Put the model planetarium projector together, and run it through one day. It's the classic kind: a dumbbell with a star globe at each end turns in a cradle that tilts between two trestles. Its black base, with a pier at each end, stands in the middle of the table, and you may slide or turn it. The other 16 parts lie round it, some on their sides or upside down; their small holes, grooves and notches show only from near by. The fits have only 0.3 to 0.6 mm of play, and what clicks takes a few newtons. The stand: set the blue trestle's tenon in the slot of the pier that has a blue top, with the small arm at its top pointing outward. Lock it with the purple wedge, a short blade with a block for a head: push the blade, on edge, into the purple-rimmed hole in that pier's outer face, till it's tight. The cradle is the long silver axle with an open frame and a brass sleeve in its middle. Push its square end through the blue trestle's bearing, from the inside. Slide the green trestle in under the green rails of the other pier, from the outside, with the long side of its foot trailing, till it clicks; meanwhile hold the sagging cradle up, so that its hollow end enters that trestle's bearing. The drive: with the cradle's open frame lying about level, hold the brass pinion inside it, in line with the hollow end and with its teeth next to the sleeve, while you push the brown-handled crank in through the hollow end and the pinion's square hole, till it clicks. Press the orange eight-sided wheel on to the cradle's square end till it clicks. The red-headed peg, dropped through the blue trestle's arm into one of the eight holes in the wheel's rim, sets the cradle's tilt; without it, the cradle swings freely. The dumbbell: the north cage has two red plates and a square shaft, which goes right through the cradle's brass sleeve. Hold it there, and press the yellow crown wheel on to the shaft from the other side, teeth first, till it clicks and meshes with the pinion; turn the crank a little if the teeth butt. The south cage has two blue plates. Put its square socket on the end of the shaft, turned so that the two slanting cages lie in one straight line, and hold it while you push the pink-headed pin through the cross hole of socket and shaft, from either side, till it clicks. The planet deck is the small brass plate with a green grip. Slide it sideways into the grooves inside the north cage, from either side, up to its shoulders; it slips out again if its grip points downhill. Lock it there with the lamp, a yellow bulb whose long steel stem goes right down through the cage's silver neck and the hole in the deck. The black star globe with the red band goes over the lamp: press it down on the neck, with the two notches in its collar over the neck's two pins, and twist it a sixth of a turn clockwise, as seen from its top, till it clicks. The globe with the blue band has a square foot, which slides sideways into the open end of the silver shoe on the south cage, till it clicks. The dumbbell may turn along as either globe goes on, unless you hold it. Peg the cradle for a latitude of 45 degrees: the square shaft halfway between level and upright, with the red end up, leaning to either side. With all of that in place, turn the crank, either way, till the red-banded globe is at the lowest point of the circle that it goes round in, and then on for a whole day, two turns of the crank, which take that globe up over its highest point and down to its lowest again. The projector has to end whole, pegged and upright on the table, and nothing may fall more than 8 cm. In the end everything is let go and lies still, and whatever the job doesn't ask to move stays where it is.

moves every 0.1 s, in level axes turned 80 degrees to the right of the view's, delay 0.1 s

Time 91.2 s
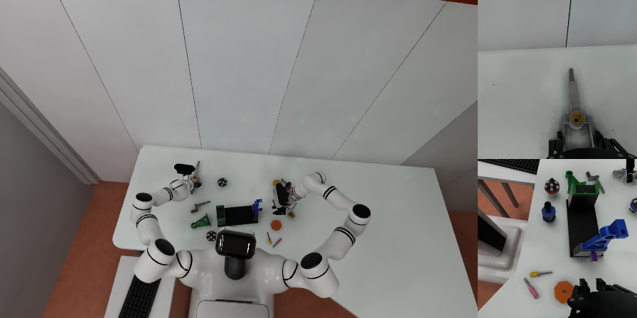C535 R513684576497594465400499507020e563591626 L445713485452586516531500595052e514606442

hold
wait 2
R501494500494498504510 L500489500
R502489500488496508510 L500479500
R503486503486498509506 L502473506507500498490
R504484503486498510500 L507474511513499495490
